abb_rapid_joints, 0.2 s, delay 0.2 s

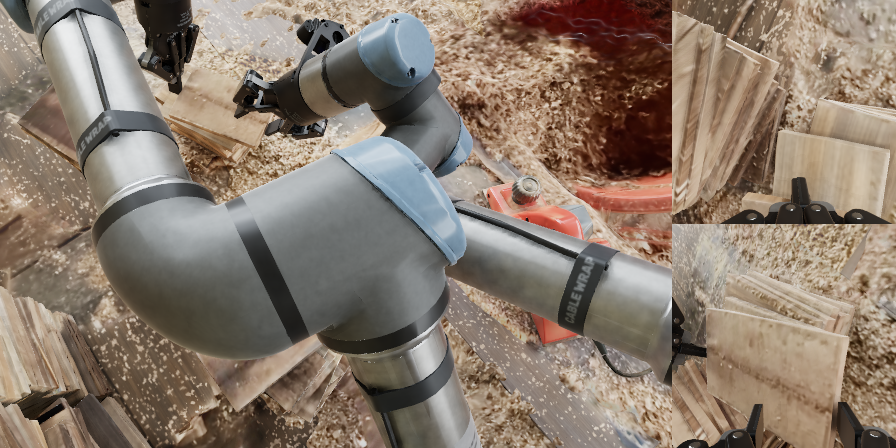R joints -40 -135 -71 -24 101 73, 638 368 141, 25 61 -75, -22 -72 -66, 53. L joints -67 -136 -49 -96 104 -41, 714 494 137, -26 16 -95, 84 -44 -30, 0. Camera 194 281 811, 37 -3 -93, -9 -100 0
T_ROB_R: MoveAbsJ [-39.5,-134.9,-71.0,-24.1,101.2,72.6], vmax, fine, tool0;
T_ROB_R: g_MoveTo 53.2;
T_ROB_L: MoveAbsJ [-67.0,-135.7,-49.2,-95.8,104.2,-41.2], vmax, fine, tool0;
T_ROB_L: g_MoveTo 0.0;

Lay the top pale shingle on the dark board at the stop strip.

T_ROB_R: MoveAbsJ [-40.5,-131.4,-76.3,-23.4,101.7,71.7], vmax, fine, tool0;
T_ROB_R: g_MoveTo 52.0;
T_ROB_L: MoveAbsJ [-68.8,-132.4,-55.1,-94.7,103.2,-45.9], vmax, fine, tool0;
